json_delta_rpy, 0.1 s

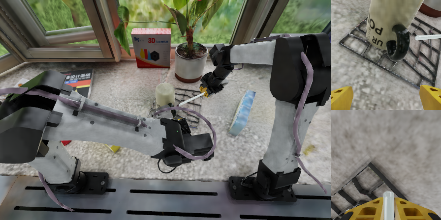R 412 -173 42, 13 24 -96, -79 -57 -25, 9. L 186 -4 99, 82 6 -56, 27 -92 30, 69. Camera -91 -2 560, 60 3 -80, 3 -100 -1

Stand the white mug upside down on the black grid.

{"right": {"position": {"x": 0.2, "y": 0.4, "z": 0.1}, "grip": 0.02}, "left": {"grip": 0.74}}
